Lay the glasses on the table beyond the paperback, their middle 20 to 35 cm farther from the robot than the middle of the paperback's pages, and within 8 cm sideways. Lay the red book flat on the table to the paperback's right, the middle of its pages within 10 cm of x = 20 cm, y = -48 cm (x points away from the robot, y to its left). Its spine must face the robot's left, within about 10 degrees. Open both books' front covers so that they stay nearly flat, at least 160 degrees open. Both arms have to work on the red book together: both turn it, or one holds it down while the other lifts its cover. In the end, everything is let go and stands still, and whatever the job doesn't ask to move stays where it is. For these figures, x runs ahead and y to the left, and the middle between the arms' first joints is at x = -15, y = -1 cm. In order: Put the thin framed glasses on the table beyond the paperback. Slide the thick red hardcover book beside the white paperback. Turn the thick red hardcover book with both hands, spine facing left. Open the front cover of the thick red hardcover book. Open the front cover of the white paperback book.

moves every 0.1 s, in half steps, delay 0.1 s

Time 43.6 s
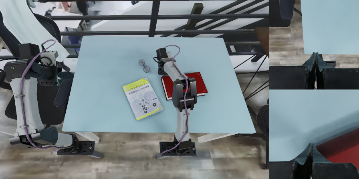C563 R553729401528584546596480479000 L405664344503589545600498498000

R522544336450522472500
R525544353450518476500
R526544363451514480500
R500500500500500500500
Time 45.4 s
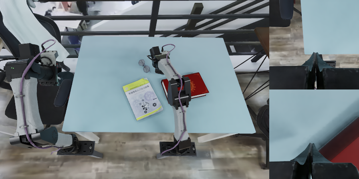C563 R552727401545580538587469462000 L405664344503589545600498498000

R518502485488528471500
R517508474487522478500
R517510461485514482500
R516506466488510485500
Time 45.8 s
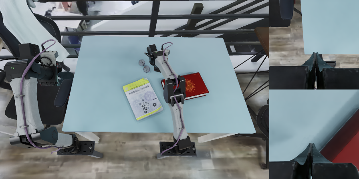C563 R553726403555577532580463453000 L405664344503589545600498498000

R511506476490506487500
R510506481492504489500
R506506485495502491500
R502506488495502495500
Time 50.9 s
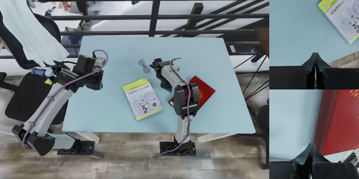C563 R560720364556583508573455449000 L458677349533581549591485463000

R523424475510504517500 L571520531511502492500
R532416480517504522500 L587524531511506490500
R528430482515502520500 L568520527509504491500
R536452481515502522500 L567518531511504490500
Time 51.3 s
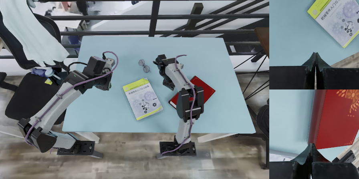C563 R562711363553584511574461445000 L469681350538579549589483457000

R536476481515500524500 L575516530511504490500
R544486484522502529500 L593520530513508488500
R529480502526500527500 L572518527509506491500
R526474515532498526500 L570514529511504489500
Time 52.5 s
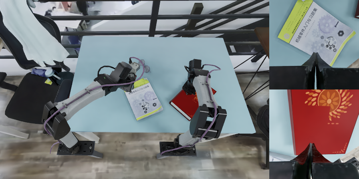C563 R584709354530593521572492431000 L500693355552572545578480441000

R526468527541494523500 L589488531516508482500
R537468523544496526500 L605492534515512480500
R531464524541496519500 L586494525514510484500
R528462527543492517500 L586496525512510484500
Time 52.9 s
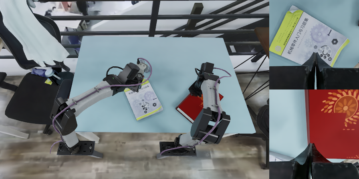C563 R591709353522594527569505427000 L511695357557568545575480437000

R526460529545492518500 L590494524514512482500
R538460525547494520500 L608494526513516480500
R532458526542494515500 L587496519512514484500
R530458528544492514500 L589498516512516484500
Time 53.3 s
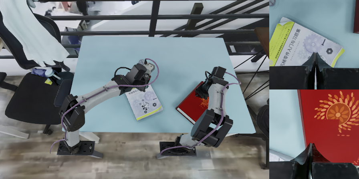C563 R597709352514593535564518425000 L522698360562565545571479433000

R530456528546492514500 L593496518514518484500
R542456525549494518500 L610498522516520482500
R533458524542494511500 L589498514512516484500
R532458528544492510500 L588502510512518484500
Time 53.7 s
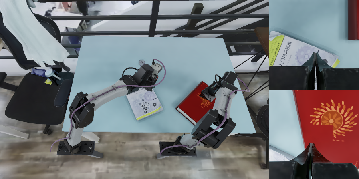C563 R604708351508590544559531425000 L533701362567561543566478428000

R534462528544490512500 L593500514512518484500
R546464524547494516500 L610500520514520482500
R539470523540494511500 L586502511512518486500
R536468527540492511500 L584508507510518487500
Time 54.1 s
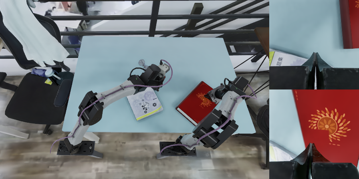C563 R610707350502585552552544427000 L545703364572557540561478424000

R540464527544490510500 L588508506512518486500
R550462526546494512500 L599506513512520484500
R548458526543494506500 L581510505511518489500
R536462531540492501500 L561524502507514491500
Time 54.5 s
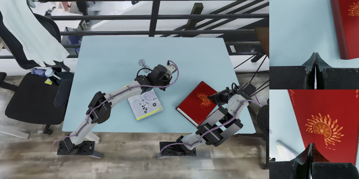C563 R615709349495581559544555429000 L556705366577552538555478419000

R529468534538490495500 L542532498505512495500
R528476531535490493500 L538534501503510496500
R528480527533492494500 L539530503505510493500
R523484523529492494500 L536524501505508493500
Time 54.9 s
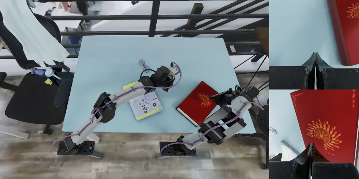C563 R618709350492576564542561433000 L561710367578551536552478417000

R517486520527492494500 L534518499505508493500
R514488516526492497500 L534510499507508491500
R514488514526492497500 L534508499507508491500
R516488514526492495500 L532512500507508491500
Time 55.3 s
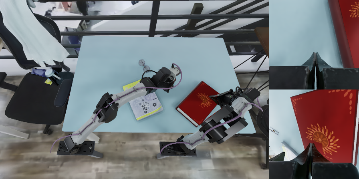C563 R620711351492574567541563434000 L563713367578551535551478417000

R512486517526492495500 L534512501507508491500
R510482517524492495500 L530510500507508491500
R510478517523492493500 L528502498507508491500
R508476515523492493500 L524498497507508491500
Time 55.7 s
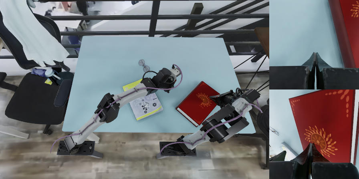C563 R621713351491573568540565435000 L564715368579551534551478417000

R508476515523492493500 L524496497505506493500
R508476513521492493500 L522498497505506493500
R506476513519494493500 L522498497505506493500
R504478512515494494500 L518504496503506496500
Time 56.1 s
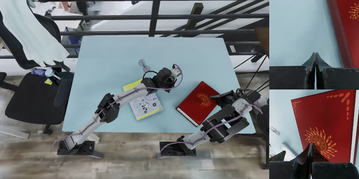C563 R622712351491570571541567438000 L565714368580550534550478416000

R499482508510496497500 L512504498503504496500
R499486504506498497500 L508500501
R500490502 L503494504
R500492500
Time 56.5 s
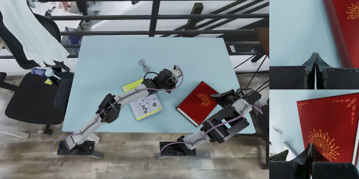C563 R622711353490567574543570443000 L567715367582547533547479414000

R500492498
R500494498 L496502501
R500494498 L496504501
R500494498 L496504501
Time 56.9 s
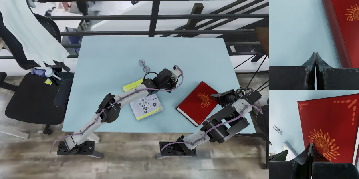C563 R622710353491566574544570443000 L567715367582547533547479414000

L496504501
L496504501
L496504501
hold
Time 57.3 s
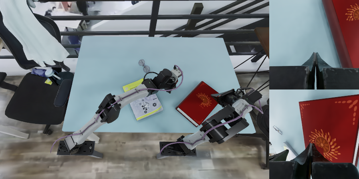C563 R622710353491566575544570444000 L567715367582547533547479414000

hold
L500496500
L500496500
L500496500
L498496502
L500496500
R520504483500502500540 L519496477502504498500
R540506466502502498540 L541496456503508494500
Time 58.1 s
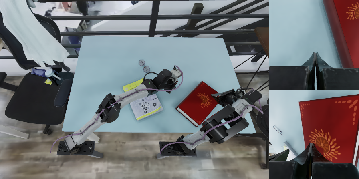C563 R622710352491566575544570443006 L567716367582547533547479414000

R556508454503502496540 L558498438505510491500
R561506456505498495521 L571498426506512487500
R543530474508492497515 L557532444505508489500
R527558488506490501505 L539568473503502494500
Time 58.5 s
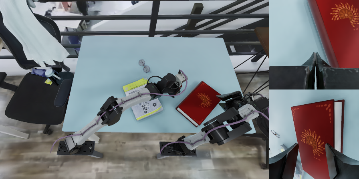C563 R631709344498566575544568441057 L575714357586543528540479411000

R506558499504490503500 L518574500
R501570506504490503500 L504594514498494500500
R501578508506492501500 L500598516498494500500
R505572509506494499500 L500580516500494498500
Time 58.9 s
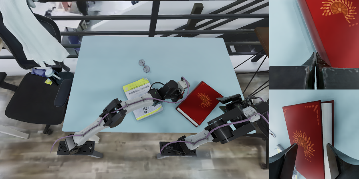C563 R633716342496566575544568442059 L578723353587542526537479409000

R500554514506494499500 L504554514500494498500
R500528518508496497500 L507530509500494498500
R494516527508496497500 L516512500499494496500
R480516535506496499500 L525508491501494496500
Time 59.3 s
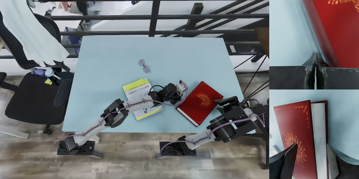C563 R633723342496566575544568442059 L578730353587543526537479410000

R474512550506486501500 L517506480502496502500
R468506565504474501500 L509504464503500508500
R475504568504466501500 L504504455508502513500
R477504568504462503500 L496504456510502517500
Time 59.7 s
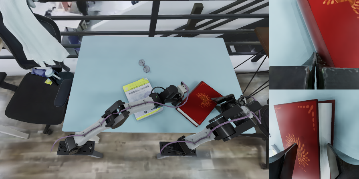C563 R630723347493566575548568444060 L580731351586543527538481409000

R467508567505454507500 L499500444517506518500
R456510562506452511500 L502488437522508517500
R453510559506448513500 L516484425520512513500
R449510553506448515500 L531484413515514510500
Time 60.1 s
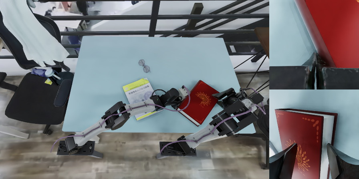C563 R633723354485568572559565451060 L579733349583546532540492409000

R452510549506450517500 L542482410508516503500
R449510541505454520500 L548482407504518499500
R448512535505460522500 L551482411503518496500
R443514524503468522500 L545486425501516494500
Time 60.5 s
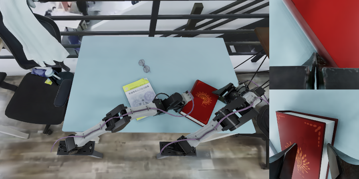C563 R634722359474568569569563464060 L581732343582547534538501407000

R444514520501474524500 L544490438499516492500
R446516519499476526500 L543492446499514492500
R446516521497476527500 L545492448499514490500
R446516521499476526500 L547492443499514490500
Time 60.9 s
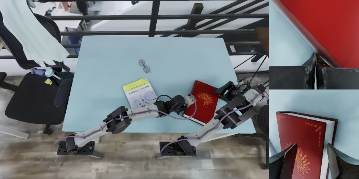C563 R635722361469568567572562470060 L584732340582546533536502407000

R446516521499478526500 L547492441498514488500
R446516521497478527500 L547494441498514488500
R446518519497480527500 L543492444498514488500
R444518516497484527500 L539494446497514490500
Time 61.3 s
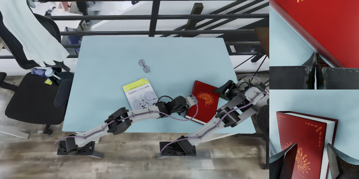C563 R636722362465568565574562475060 L586731339583545532535502406000

R441518514497488527500 L534494449497514490500
R441520512498490529500 L532494451497512490500
R441520512496490529500 L532496451497512490500
R441520514496490529500 L532496451497512490500
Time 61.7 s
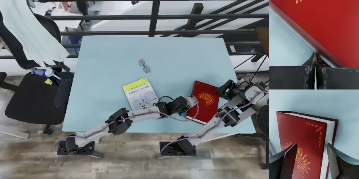C563 R636722362464568564575562477060 L587731339584545532535502406000

R443518512496492529500 L530496454497512490500
R444516507496494527500 L528494456497512492500
R446512503494496527500 L525494460497510492500
R446512503494496527500 L522494465497510492500
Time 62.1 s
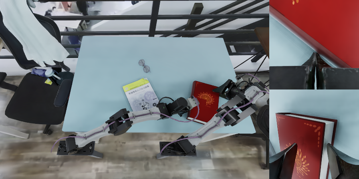C563 R635722364462566564576562480060 L588732337584544531533502406000

R448512501492496527500 L516492472497508492500
R453512496491498525500 L512490484497504494500
R460508491489500522500 L506490499
R470504486490502517500 L500490518499496496500
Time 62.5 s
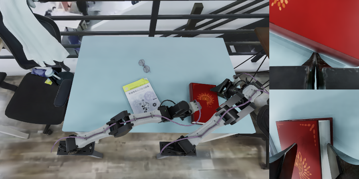C563 R632724366457564564573566483061 L591732330587544524527500404000

R478502485490502515500 L496490529501494496500
R480504483490502513500 L496490531501492496500
R482504484489502511500 L494490531504492497500
R482504484489502511500 L494490533504492497500
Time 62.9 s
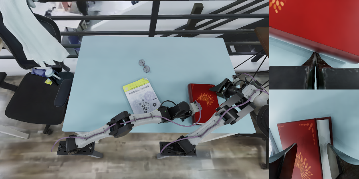C563 R631723366456563564572567483061 L591732328587543523526499403000

R482504484489502511500 L494490533504492497500
R482504484489502511500 L494490531504492497500
R482504484489502511500 L496490529504492497500
R482504484489502511500 L497492525504492497500
R482504484489502511500 L497490523504494497500
R482504484489502511500 L497492523504494497500
R482504484489502511500 L497492523504494497500
R482504484489502511500 L497492523504494497500
R482504484489502511500 L497492523504494497500
R482504484489502511500 L497492523504494497500
R482504484489502511500 L497492523504494497500
R482504484489502511500 L497492523504494497500
R482504484489502511500 L497492523504494497500
R487484490489498511500 L497492523504494497500
R492464497489496511500 L497492523504494497500
R490440499491494509500 L497492523504494497500
R488416500495494505500 L497492523504494497500
R483396496 L471486506500496502500
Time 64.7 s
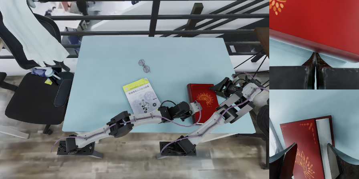C563 R630721367451563560569570482061 L592732328588542523526499403000

R481386492 L446480487499498506500
R483396490 L432474473497500510500
R475382493506500481500 L413430467496500513500
R474362499511500462500 L405398470497502510500
